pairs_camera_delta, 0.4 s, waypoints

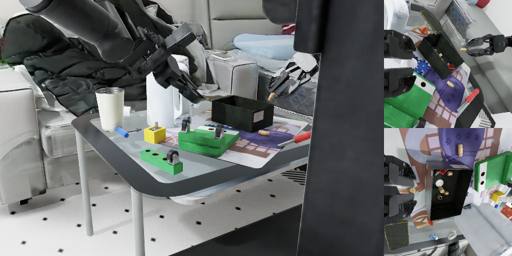R 284 -123 1223, -70 68 23, -53 -71 46, 13. L 15 -99 1027, 61 38 70, 26 74 -63, 15. Camera 387, 0 -94 -33

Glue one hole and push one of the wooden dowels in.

R: position x=-42 y=-32 z=-43 rotation rx=-6.0 ry=+7.9 rz=+3.1 grip=-13 | L: position x=+0 y=+0 z=+0 rotation rx=+0.0 ry=-0.1 rz=+0.1 grip=-15
